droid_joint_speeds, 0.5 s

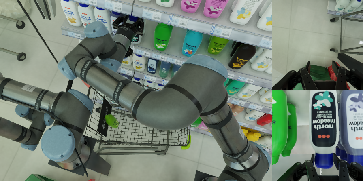R joints -22 -136 -64 -190 -25 26, 622 221 190, 98 0 -21, 0 100 -1, 52. L joints 0 -177 -116 23 88 81, 140 684 -441, 3 1 -100, 16 -99 0, 62. Camera -52 2 1022, 37 11 -92, 29 -96 0

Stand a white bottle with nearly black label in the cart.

[0.25, 0.26, -0.49, 0.08, 0.08, 0.16, 0.87, 0.00, 0.00, 0.00, 0.00, 0.00, 0.00, 0.29]
